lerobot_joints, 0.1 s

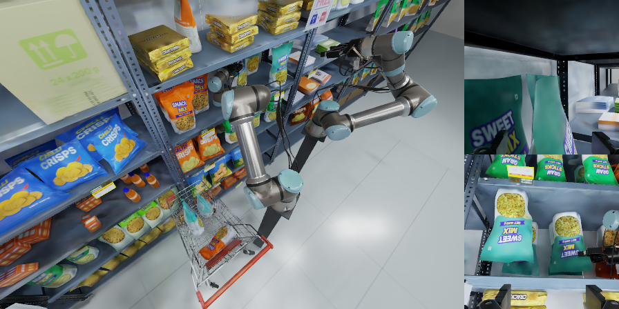R joints 129 -159 123 -103 -138 31, 131 -283 393, 87 -25 -42, 28 96 -1, 79. L joints 53 -41 71 -210 -133 182, 652 -254 220, 17 -99 0, -99 -17 -3, 88. Camera 5 788 844, 32 -50 -81, -84 -54 0
{"right_j1.pos": 128.9, "right_j2.pos": -159.4, "right_j3.pos": 122.6, "right_j4.pos": -103.4, "right_j5.pos": -138.0, "right_j6.pos": 31.2, "right_grip.pos": 91, "left_j1.pos": 52.6, "left_j2.pos": -40.5, "left_j3.pos": 71.4, "left_j4.pos": -210.5, "left_j5.pos": -132.7, "left_j6.pos": 182.3, "left_grip.pos": 100}

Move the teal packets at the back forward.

{"right_j1.pos": 128.9, "right_j2.pos": -159.4, "right_j3.pos": 122.6, "right_j4.pos": -103.4, "right_j5.pos": -138.0, "right_j6.pos": 31.2, "right_grip.pos": 91, "left_j1.pos": 52.7, "left_j2.pos": -40.5, "left_j3.pos": 71.3, "left_j4.pos": -210.5, "left_j5.pos": -132.8, "left_j6.pos": 182.3, "left_grip.pos": 54}
